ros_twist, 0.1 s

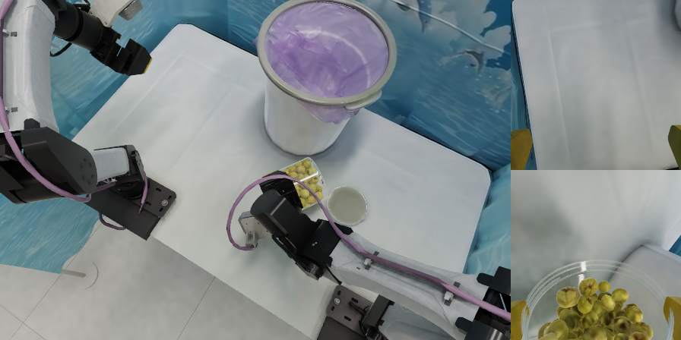R 128 -18 80, 55 42 -72, 37 65 66, 93. L 198 386 258, 52 -10 -85, -18 -98 1, 94. Camera -99 -69 758, 35 18 -92, 49 -87 1

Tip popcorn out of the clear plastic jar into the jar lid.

right_twist: {linear: {x: 0.000, y: 0.000, z: 0.000}, angular: {x: 0.00, y: 0.00, z: 0.00}}
right_gripper: {position: 0.082}
left_twist: {linear: {x: 0.000, y: 0.000, z: 0.000}, angular: {x: 0.00, y: 0.00, z: 0.00}}
left_gripper: {position: 0.094}
